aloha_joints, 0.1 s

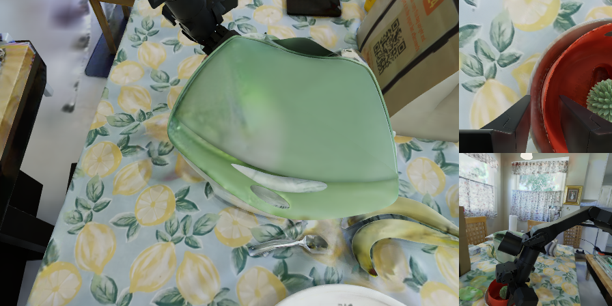R joints 20 146 118 -39 -8 -17, 531 218 85, 30 27 -92, 62 -78 -2, 20. Camera 519 -253 532, 4 45 -89, 100 -8 1
[0.346, 2.546, 2.054, -0.689, -0.145, -0.290, 0.23]

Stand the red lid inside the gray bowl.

[0.346, 2.546, 2.055, -0.690, -0.145, -0.290, 0.19]
